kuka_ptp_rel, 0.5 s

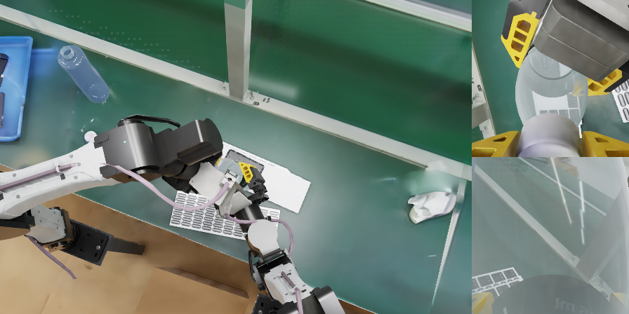R joints 45 86 13 67 1 -22, 262 -37 150, 71 70 -9, 68 -64 37, 62. L joints -52 97 102 -72 1 53, 235 -4 251, 24 -33 -91, -93 20 -32, 32. Camera 74 -122 1031, 25 9 -96, 35 -94 0

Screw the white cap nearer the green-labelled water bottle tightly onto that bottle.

R: PTP_REL {A1 0.10, A2 -0.17, A3 -0.04, A4 -0.19, A5 -0.05, A6 0.40}
R: GRIP(51.1)
L: PTP_REL {A1 -0.17, A2 -0.12, A3 -0.29, A4 0.20, A5 -0.07, A6 0.22}
L: GRIP(50.5)
